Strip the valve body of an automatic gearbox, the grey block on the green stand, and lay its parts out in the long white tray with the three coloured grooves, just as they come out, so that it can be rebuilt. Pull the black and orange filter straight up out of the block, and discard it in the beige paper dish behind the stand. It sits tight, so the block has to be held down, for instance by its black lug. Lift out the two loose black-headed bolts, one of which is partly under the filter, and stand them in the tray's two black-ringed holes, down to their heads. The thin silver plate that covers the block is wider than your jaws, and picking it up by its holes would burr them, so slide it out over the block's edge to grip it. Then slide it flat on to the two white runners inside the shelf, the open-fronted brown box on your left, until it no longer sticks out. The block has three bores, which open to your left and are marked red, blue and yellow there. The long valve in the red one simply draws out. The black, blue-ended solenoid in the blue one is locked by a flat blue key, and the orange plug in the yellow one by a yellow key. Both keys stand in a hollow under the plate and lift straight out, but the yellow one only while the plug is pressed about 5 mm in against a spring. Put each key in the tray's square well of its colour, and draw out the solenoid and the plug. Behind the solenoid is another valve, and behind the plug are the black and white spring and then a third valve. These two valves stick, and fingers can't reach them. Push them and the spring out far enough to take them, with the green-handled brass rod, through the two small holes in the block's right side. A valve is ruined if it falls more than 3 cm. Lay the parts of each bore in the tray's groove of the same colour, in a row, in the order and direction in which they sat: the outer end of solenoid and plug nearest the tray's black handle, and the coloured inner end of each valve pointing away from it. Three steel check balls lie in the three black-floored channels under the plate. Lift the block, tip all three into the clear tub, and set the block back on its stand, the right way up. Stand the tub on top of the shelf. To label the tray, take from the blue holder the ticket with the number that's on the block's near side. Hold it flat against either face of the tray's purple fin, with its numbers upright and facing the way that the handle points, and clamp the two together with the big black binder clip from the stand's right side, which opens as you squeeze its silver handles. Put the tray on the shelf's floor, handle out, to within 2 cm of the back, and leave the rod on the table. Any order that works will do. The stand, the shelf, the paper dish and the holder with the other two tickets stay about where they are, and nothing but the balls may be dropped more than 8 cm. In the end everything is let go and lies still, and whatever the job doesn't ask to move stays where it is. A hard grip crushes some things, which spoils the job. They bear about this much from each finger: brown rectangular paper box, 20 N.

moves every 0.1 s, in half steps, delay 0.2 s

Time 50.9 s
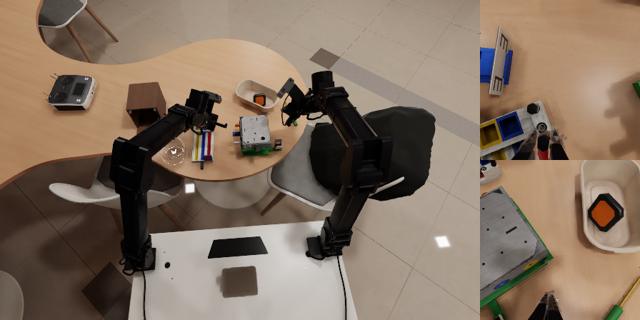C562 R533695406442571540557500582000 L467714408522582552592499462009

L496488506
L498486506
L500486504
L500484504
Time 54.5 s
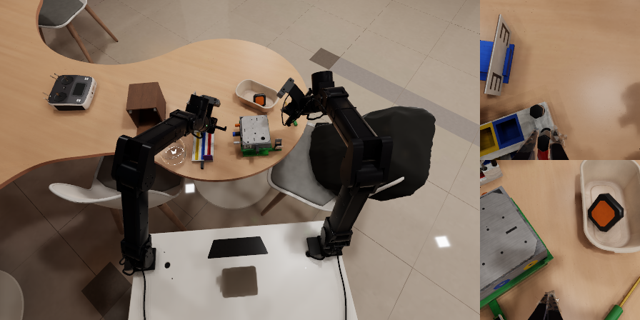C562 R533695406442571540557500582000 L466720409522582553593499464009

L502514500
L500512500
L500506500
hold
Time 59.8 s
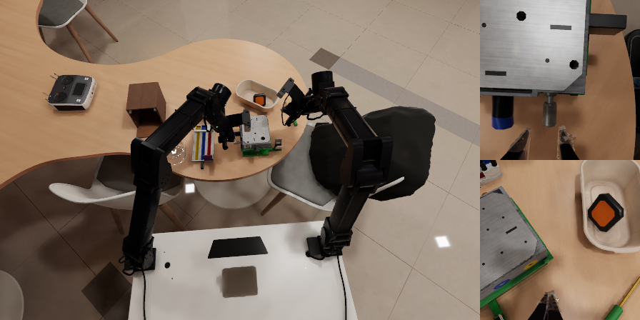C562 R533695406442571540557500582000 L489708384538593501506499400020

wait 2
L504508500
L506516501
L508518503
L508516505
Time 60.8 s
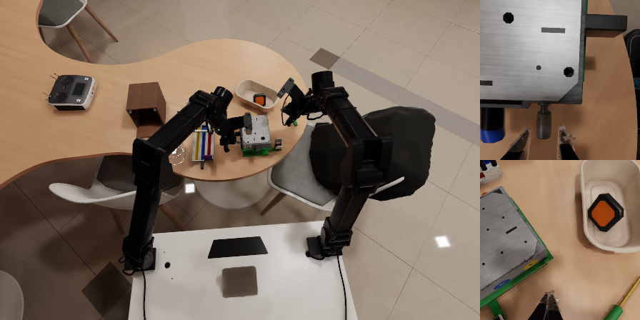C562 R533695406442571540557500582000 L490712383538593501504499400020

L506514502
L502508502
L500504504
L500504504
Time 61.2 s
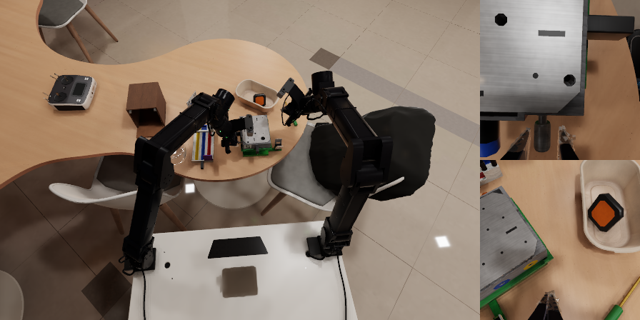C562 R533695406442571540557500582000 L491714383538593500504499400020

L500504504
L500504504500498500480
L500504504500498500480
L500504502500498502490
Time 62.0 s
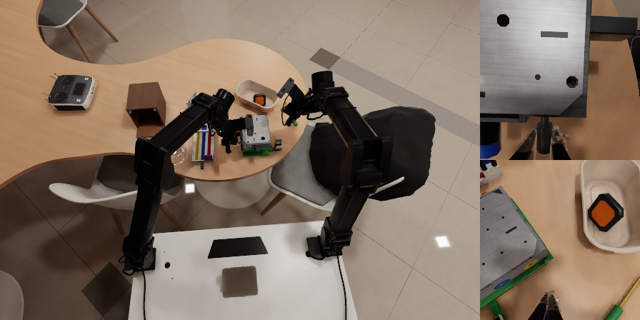C562 R533695406442571540557500582000 L492714383538593500505498400011

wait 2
L490500501
L480500500
L472500500
L462500497
L452500496
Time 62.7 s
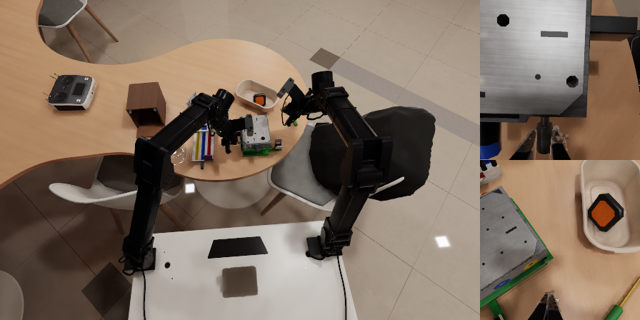C562 R533695406442571540557500582000 L491714383539592501504499400011

L446500495499498506490
L444500495498498506491
L448500496499498506491
L464498495
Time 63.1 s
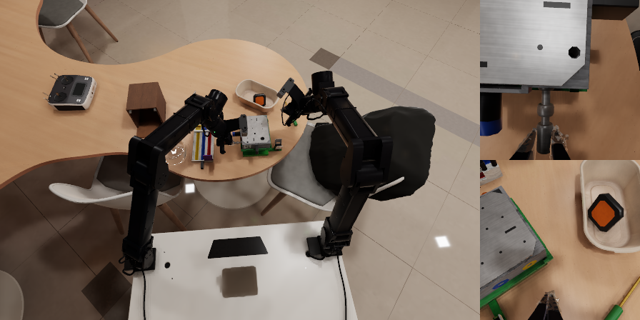C562 R533695406442571540557500582000 L485714383540592501505499400011

L466496495499500506490
L458496494497500508490
L454496494497498508490
L460496495497498508490
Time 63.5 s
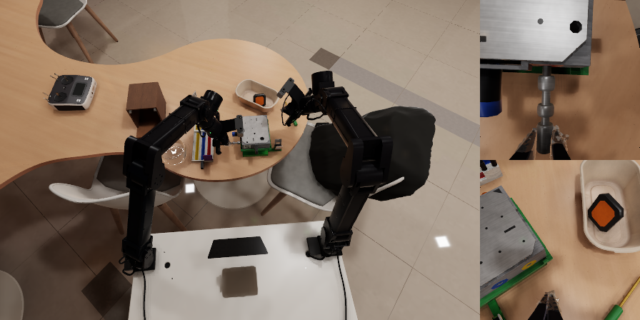C562 R533695406442571540557500582000 L483714383541591501504500400011

L466496495
L478494496
L476494496
L480494496
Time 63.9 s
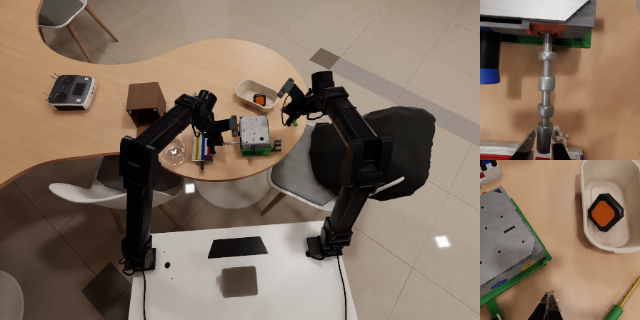C562 R533695406442571540557500582000 L477715383538593500505498400011

L486494495
L492492495
L498488496
L500488496
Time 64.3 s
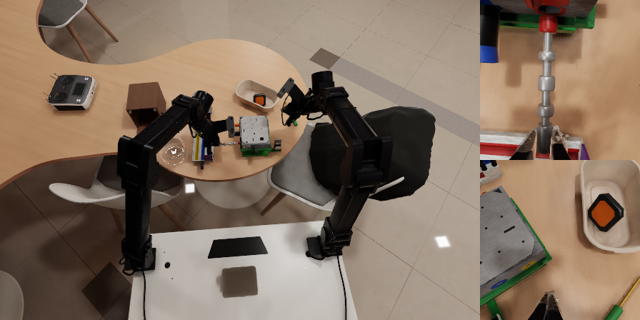C562 R533695406442571540557500582000 L475716383536593500505498400011

L500488496
L500488496
L500490496
L500494498
hold
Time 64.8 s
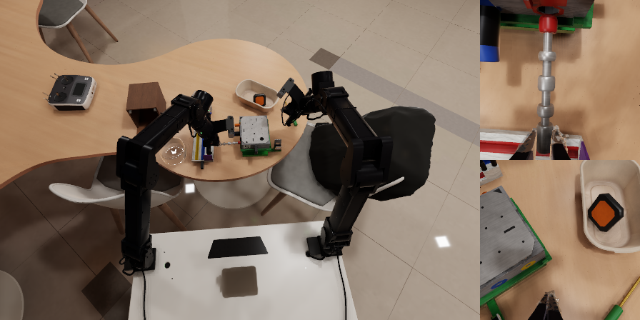C562 R533695406442571540557500582000 L475714383537593501505499400011

hold
L504498498
hold
hold
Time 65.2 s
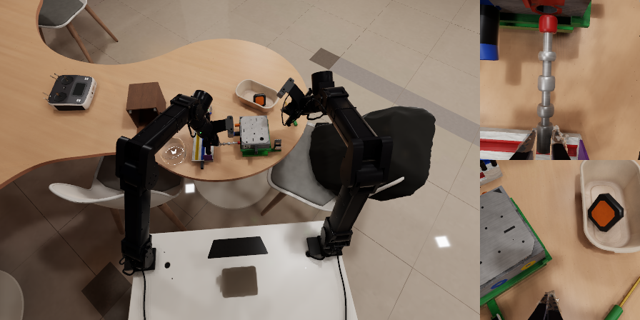C562 R533695406442571540557500582000 L475714382537593500505498400011

hold
L488484501500494500490
L474468500500490500490
L476440500500476500490
L484422501500464500490
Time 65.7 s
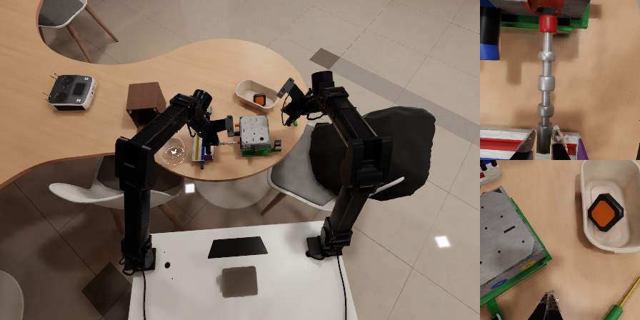C562 R533695406442571540557500582000 L472710382538593502509499400011

L490422503500458500490
L490434503498456502490
L488464503496454502490
L488482503498454502490
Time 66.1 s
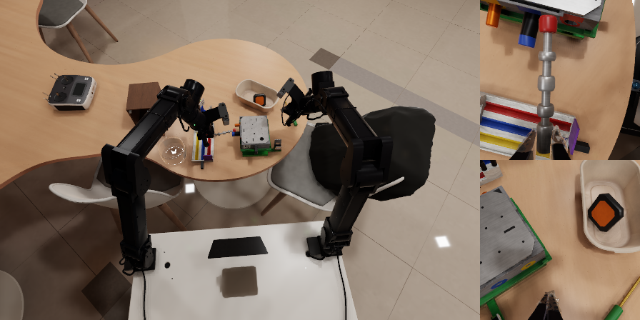C562 R533695406442571540557500582000 L471696383537592512532499405011

L488496505498454502490
L489500509500452502490
L489502511500452502490
L491502511502452502490
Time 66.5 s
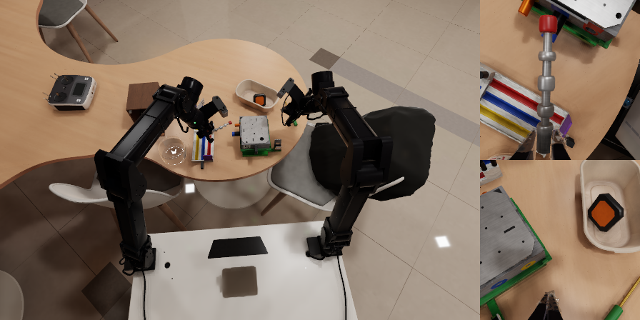C562 R533695406442571540557500582000 L469694383533593518553497416011

L489502511502454502490
L489502511502454502490
L487500511502452502490
L489500511502452502490
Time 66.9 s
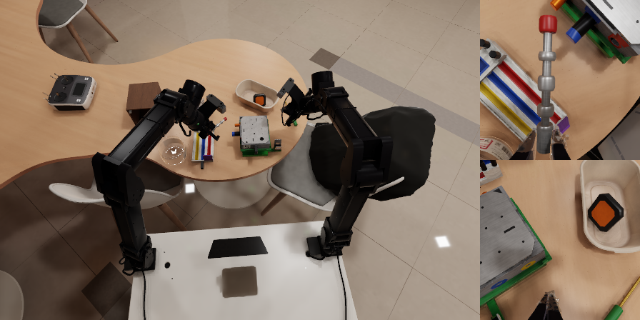C562 R533695406442571540557500582000 L468695383526593526576497435011

L489504511504452502490
L487512511504452502490
L487528511504452502490
L487542513502452500490
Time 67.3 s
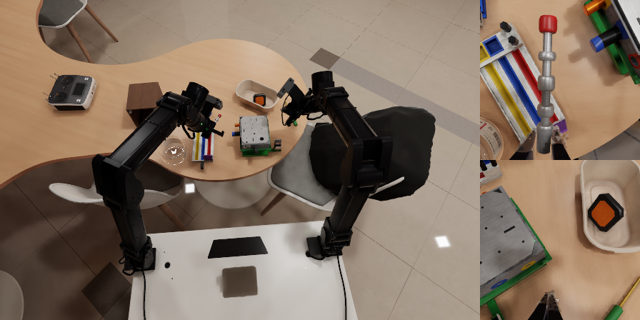C562 R533695406442571540557500582000 L467695384518593531589498455011

L487560513504454500490
L489568513504458502490
L491558513504468502490
L493550513504476502490
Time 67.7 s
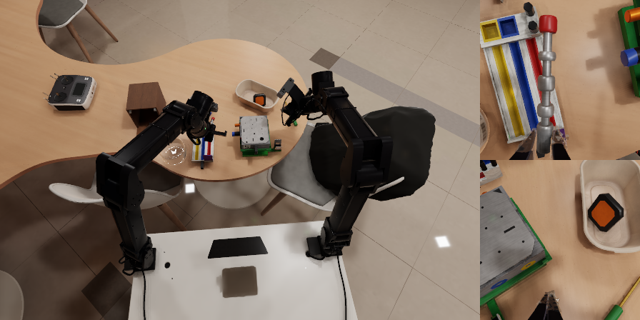C562 R533695406442571540557500582000 L465705384510593534598497480011

L493544513504480502490
L493542511504482504490
L493536509504486504490
L493530509504488504490
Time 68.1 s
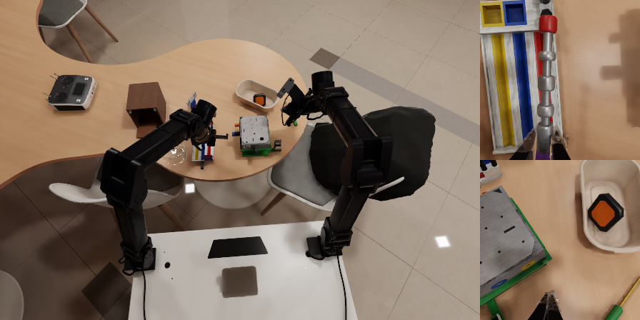C562 R533695406442571540557500582000 L464713384506593535600497491011

L493520507504492504490
L493516507504492504490
L493518507504492504490
L493522507503492506490
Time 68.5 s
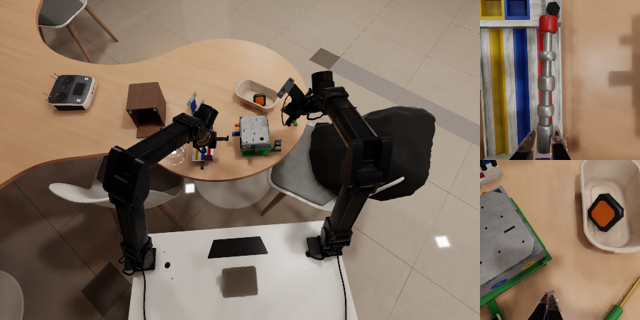C562 R533695406442571540557500582000 L464717385505593536600497495011

L492524505501492506490
L492520505501492506490
L493514507504492504490
L493510507504494504490
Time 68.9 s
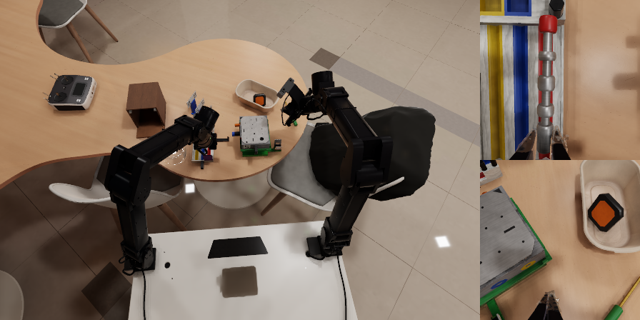C562 R533695406442571540557500582000 L464719385504593536600497498011

L494506505504496504490
L494506505501498506490
L494506505501496506490
L494506505501496506490
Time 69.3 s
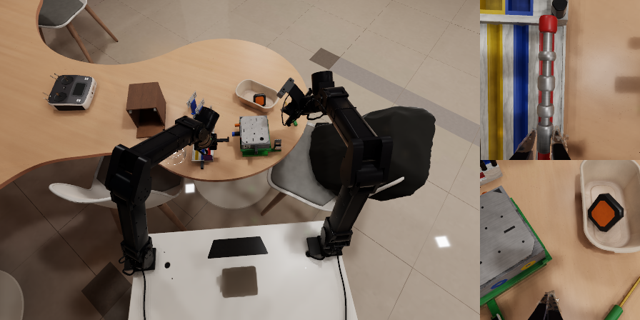C562 R533695406442571540557500582000 L464720385503593536600497499011

L494504503
L496500502
L498500502
hold
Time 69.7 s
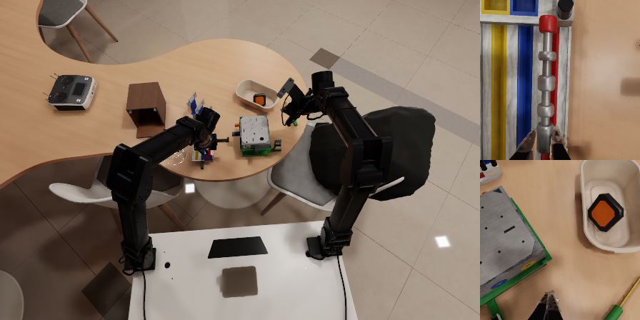C562 R533695406442571540557500582000 L463721385501593537600499500011

hold
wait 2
L502514500
L504524500
L504524500
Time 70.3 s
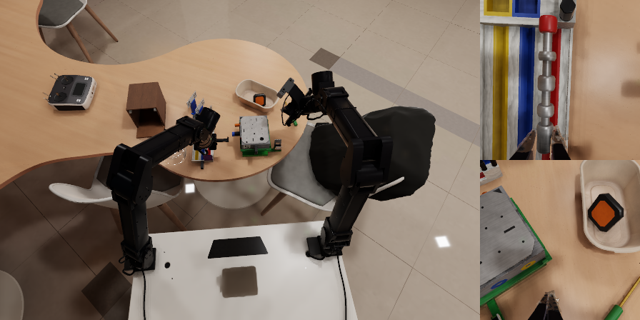C562 R533695406442571540557500582000 L463721386500593537600499501011

L502520500
L502516500
L502518500
L502516500
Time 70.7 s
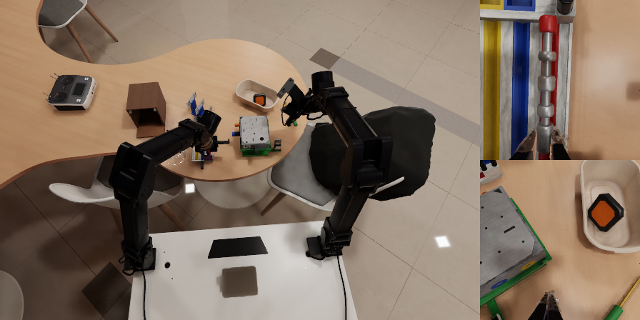C562 R533695406442571540557500582000 L464725386500593537600500501011

L500516500
L500516500
L500512500
L500506502
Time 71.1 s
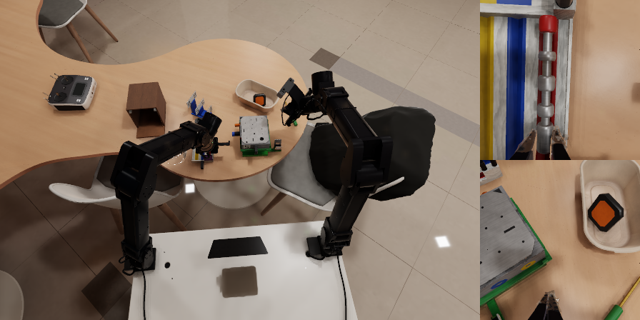C562 R533695406442571540557500582000 L464728385500593537600500501011

hold
hold
hold
L500500500502502498514
L500500500500502500509
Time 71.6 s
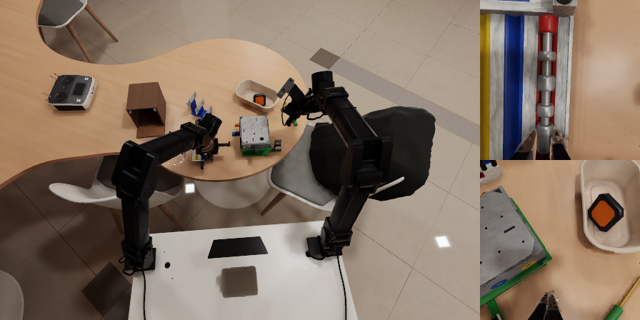C562 R533695406442571540557500582000 L464729386500593537600499501011

L500500500500502500506
hold
hold
hold
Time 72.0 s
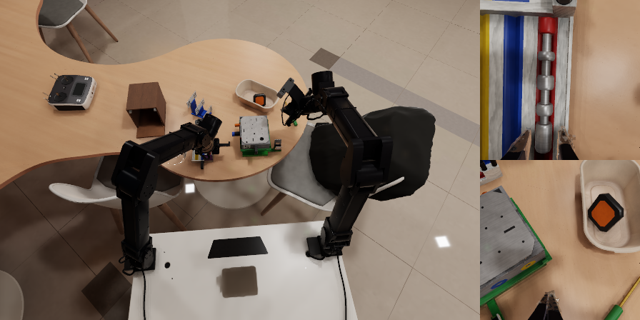C562 R533695406442571540557500582000 L464729386500593537600499501020

hold
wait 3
R481506506500498500500 L501482494
R461512511500494500500 L501464488
R442516519500492500500 L506448482503496492500
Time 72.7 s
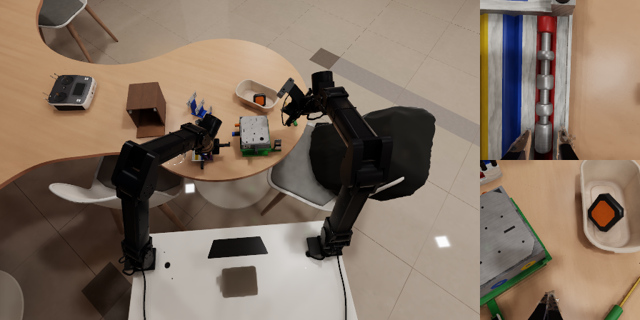C562 R533695407442571540557500582000 L464728385501593537600499500020

R430520524500490500500 L513442483505492486500
R444516521500494500500 L515454485505492486500
R450516520500496500500 L519452484507488483500
R450514520500494500500 L526444480510486475500
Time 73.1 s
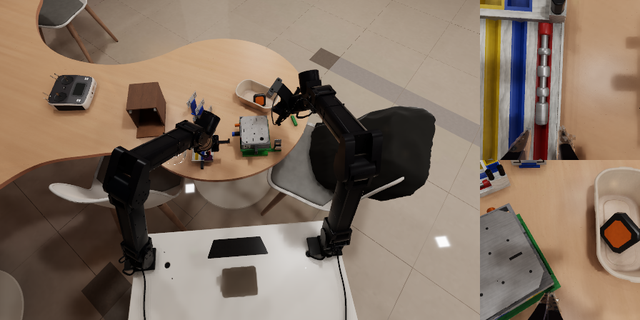C562 R521698409439571536551501586000 L466718383505591541600493502020

R458512517 L523448486510488477500
R469510511500496498500 L527446490510486475500
R477508512 L527442486510484473500
R483506509 L525448488510486477500
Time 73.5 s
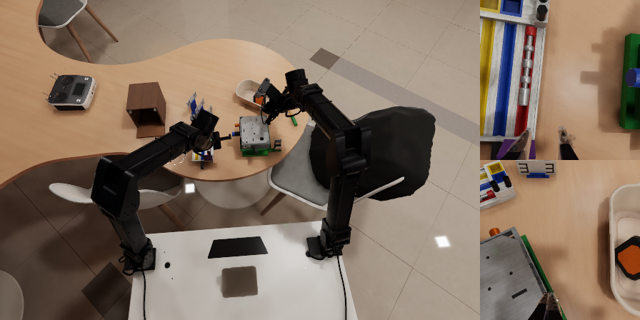C562 R513700412438571533548500588000 L470707380515586548597478509020

R490506505 L527444490512486475500
R498502506 L529442486512484473500
R500502504 L525450490510486477500
R500502504 L525450492512484473500
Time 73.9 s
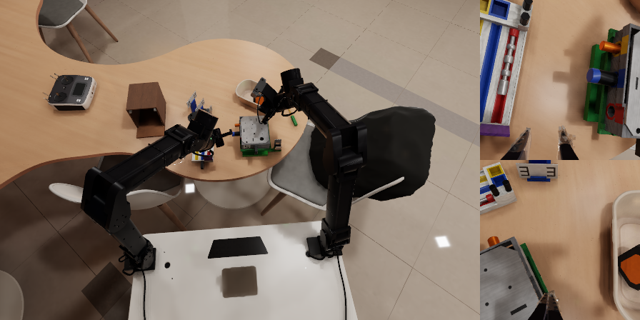C562 R512701413438571533547500588000 L475698377523581555592464514020

R500502504 L527448488514482471500
R500502504 L535444485517480465500
L535448489519478463500
L533466489517476463500
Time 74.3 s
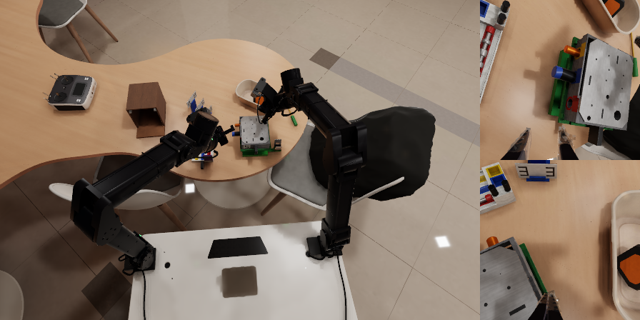C562 R512701413438571533548500588000 L481687374532569565581445518020

L533472489519476461500
L535484489519476461500
L535490491519476459500
L533502491519478459500
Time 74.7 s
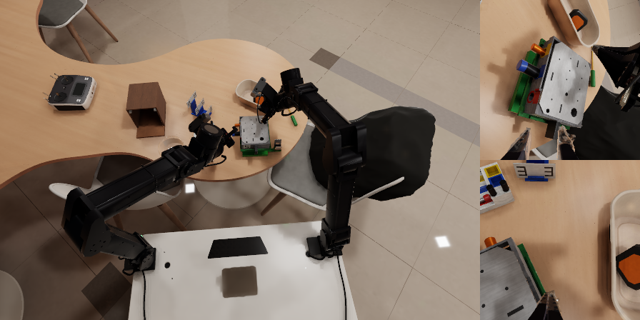C562 R512701413438571534548500588000 L487685371536556574567429521020

L533508491519478459500
L533520491519476459500
L535532489519476459500
L533540489519476459500
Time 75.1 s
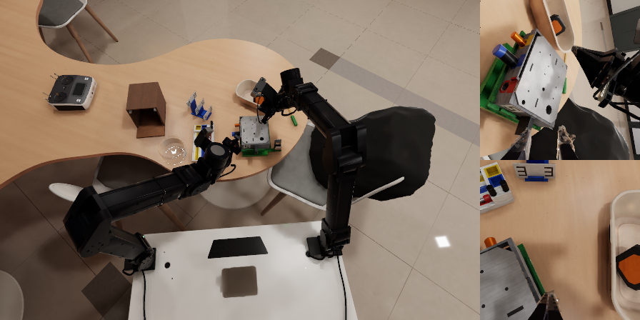C562 R512701413438571534548500588000 L493689367537539584547414519020

L533540489522478458500
L527536488519480459500
L523528490517482463500
L519520494515484469500
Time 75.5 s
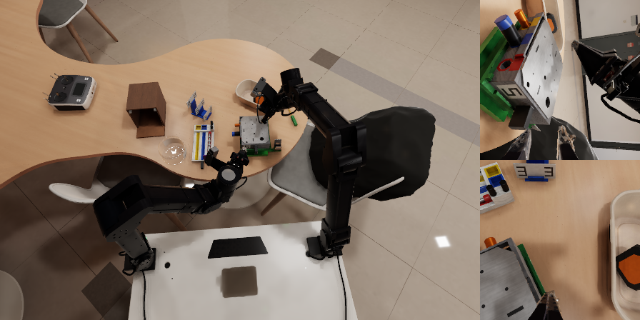C562 R512701413438571534548500588000 L500700364533522592526404513020

L508508497510490481500
L506506497507492485500
L508508497507492485500
L510518495505492486500
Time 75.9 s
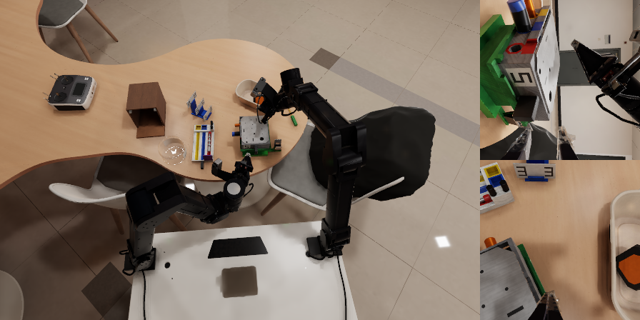C562 R512701413438571534548500588000 L502702363529511595513401508020

L508512497505492486500
L506510497505494488500
L504510496505494490500
L504510496505494490500
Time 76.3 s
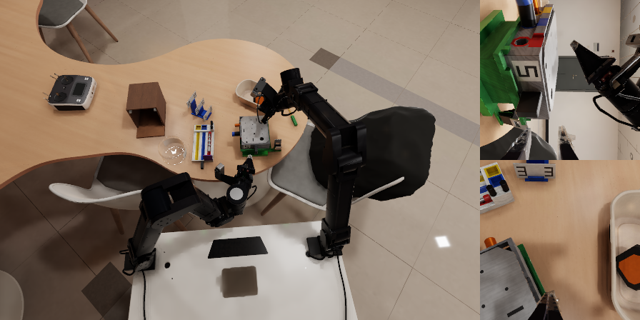C562 R512701413438571534548500588000 L504706362526507596506400505020

L506510495503496490500
L504506496502498494500
hold
hold
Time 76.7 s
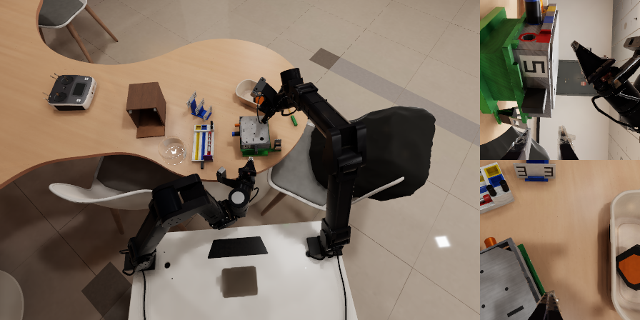C562 R512701413438571534548500588000 L505707362524503597501400503020

hold
L500504500
hold
hold
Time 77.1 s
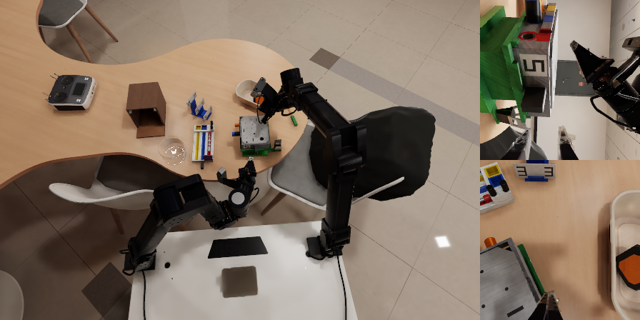C562 R512701413438571534548500588000 L505707362524503597501400503020

hold
hold
R490516503500498500500
R479530506
R480536504
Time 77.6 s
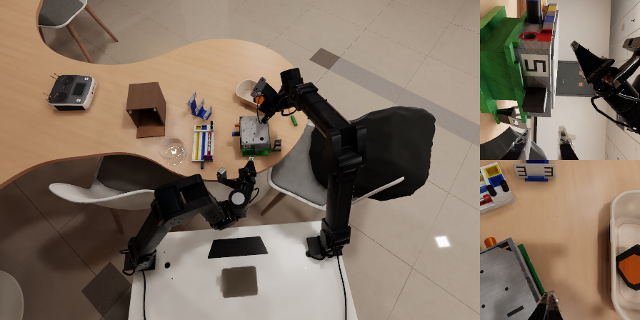C562 R511702414438571534548500588000 L505707362524503597501400503020

R486534503
R495524492
R500516480
R501504470
